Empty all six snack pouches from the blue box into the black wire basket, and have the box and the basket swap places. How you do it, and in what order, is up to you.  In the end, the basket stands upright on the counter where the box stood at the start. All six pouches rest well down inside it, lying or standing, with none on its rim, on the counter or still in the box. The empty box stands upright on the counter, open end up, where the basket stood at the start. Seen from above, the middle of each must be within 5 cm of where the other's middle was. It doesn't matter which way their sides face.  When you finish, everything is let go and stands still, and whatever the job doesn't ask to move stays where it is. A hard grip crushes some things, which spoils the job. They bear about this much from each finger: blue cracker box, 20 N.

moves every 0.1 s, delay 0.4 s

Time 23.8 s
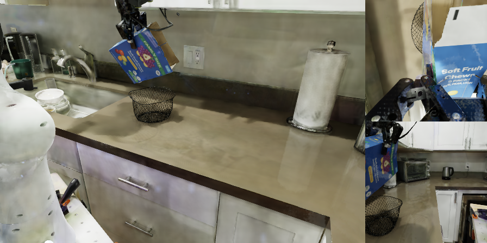C526 R460536482512596526450528418048e420463350

R481513501515492523500
R484512500516492523500
R488511499516492523500
R494511497515492523500
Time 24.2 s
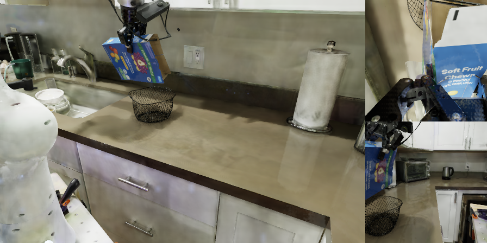C526 R455541484486590540450529418048e421462348

R497510495515491523500
R500508494514490523500
R502505495514490523500
R503502496514491522500
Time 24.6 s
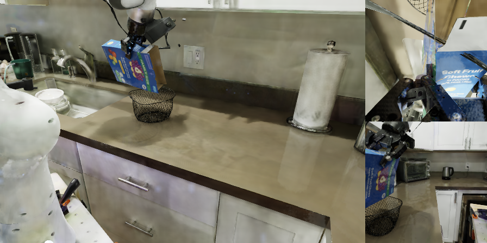C526 R454546483465578551449530419048e424462348

R504500497514492521500
R505497499513492520500
R505494501512492519500
R506491503512493518500
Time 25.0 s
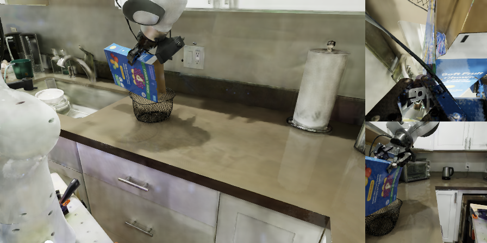C526 R457550478447563556450530419048e429463351

R507490505512493517500
R508486505512494517500
R509483505511494516500
R509475505510495514500
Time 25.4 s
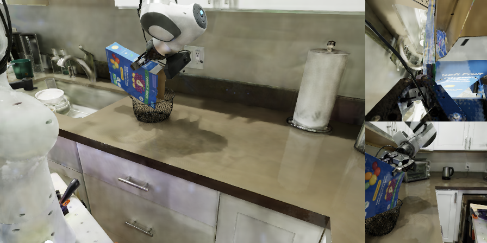C526 R459552475436550558450529419048e434464355

R509468505510495513500
R508462505509495512500
R508458504509495511500
R506467505507497509500
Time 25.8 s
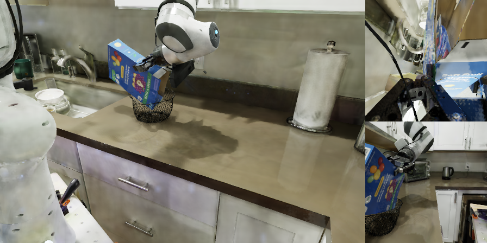C526 R462551473426535558450529418048e439466360

R504477506505498507500
R501485506503498506500
R499489506502498505500
R499490506502498505500
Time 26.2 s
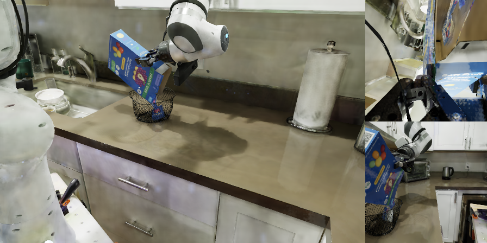C526 R464544473423527557450530419048e442467362

R499491506502499505500
R500493505501499504500
R500496504500499503500
R500498502
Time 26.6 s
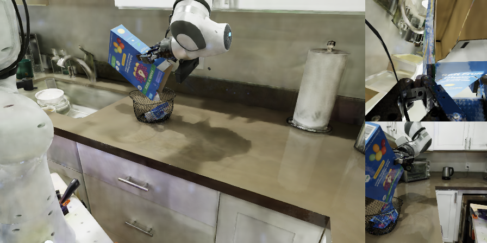C526 R465541473422524557451531419048e443468362

hold
hold
hold
hold
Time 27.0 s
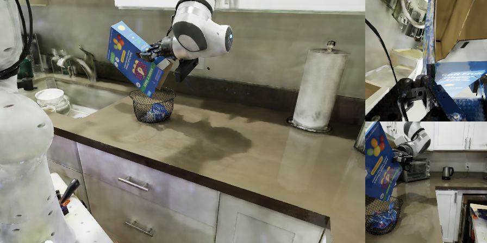C526 R465540474420521557451531419048e443468363

hold
R502497501503499504500
R504494501505498508500
R508493502507496511500
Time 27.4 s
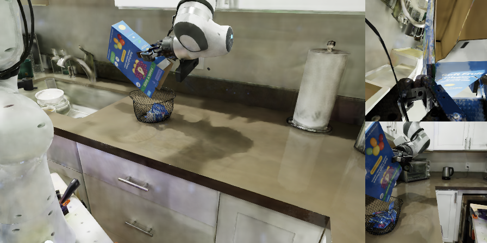C526 R465540474420521556450530418048e444469364

R512495503507496512500
R515496504508495513500
R516496505509495513500
R513498504507496509500
R509501503506498504500
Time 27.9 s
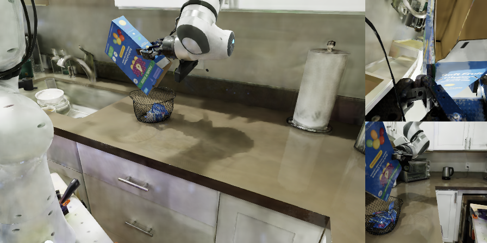C526 R465537474417512555450529418048e446470366

R505501502504499501500
R502499501504499499500
R502498500503500499500
R501499500503500499500
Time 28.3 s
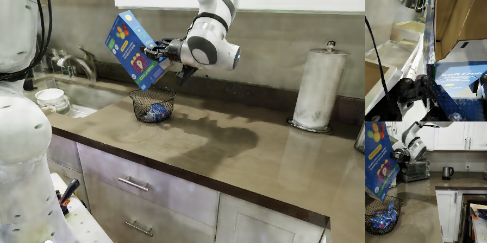C526 R469535475415498552449526418048e452474371

hold
R501502499
R500502499
R500502499
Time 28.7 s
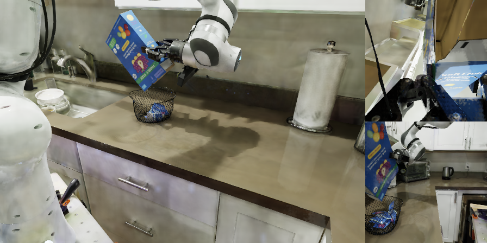C526 R469535476414497551450527418048e453475372

hold
hold
hold
hold
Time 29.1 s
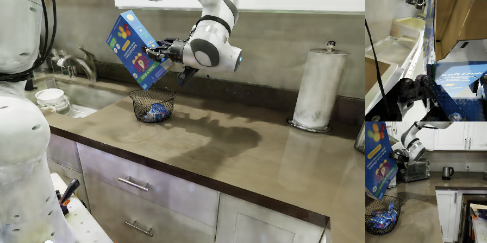C526 R470535476414497552450529419048e454475372

R498500498495501502500
R497500496489502504500
R494501492478503509500
R492500488469505512500
R490500485463507513500
R488499483460508512500
R487498481458509512500
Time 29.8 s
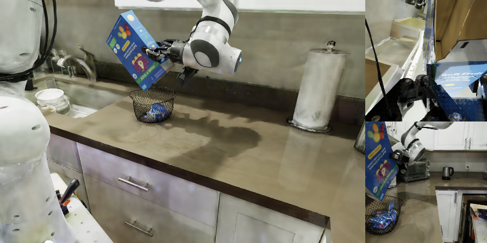C526 R469535475414496552449525417048e454475372

R486498480457509513500
R485500481458510513500
R485501482458511514500
R485503483459512514500
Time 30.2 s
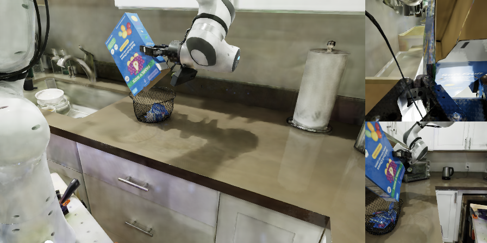C526 R468536473416501554446490416048e451472368

R486504484460512515500
R486504484461514515500
R487504485461515516500
R488505485462516516500
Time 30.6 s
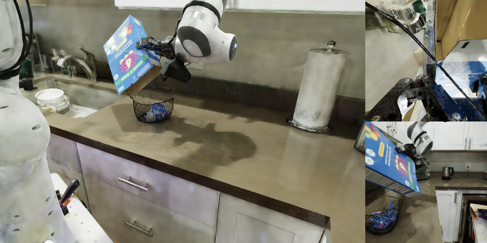C526 R466535469419511557445452431048e444468361

R488505486462518516500
R489505486463519516500
R489505487464521517500
R489505486464522517500
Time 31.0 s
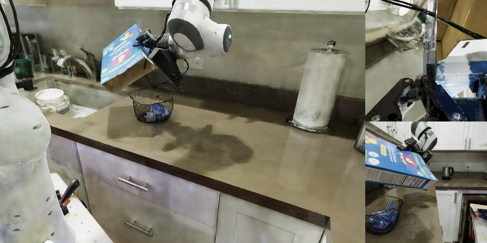C526 R463536466422519560451423460048e438465355

R490506486465523517500
R490506486465523516500
R491506485465523516500
R492506485465523517500
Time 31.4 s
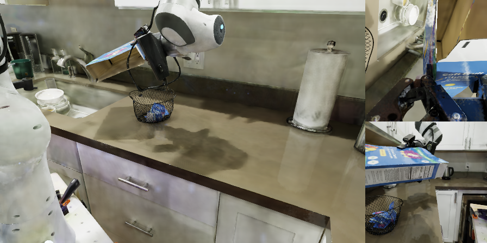C526 R461537463429528565465406501048e431463347

R493505485465524517500
R494506485465524517500
R495506485465524516500
R496506485466525516500
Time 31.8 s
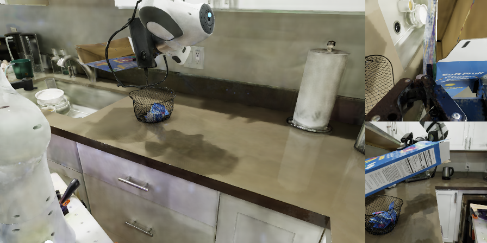C526 R459539462435536567482407533048e425462342

R497506485466525516500
R498506485466525516500
R498506485466525516500
R499507486466525516500
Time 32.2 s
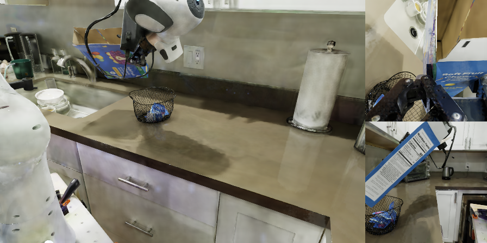C526 R457540459441549564510426566048e419462337

R500508487467525515500
R501514489471522513500
R501519491474520512500
R502531493480516509500
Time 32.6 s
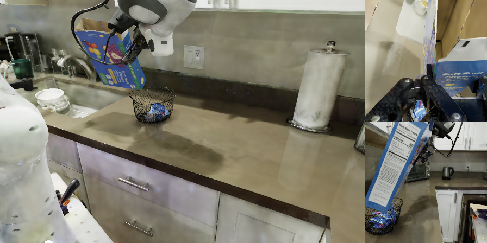C526 R455542456443558559533451581048e415463335

R503543494484513507500
R505559496489509504500
R506569497492507502500
R505568499496506501500
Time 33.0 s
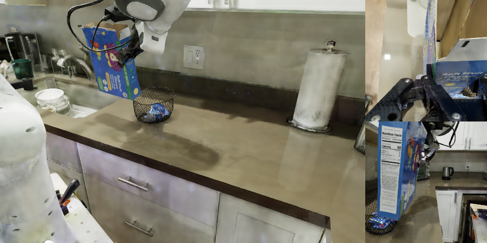C526 R453547453444565551554482582048e415463336

R504564502498504500500
R504551502500503499500
R504541503500503499500
R504527503500503498500
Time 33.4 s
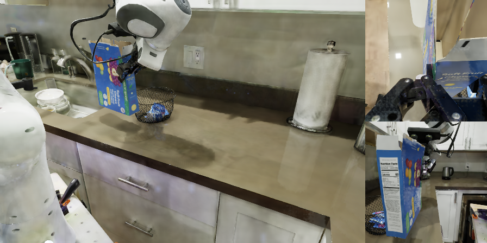C526 R453561452444568548559491581048e418462341

R503518503500503498500
R502510503501503498500
R502504503501503498500
R502502502501503498500
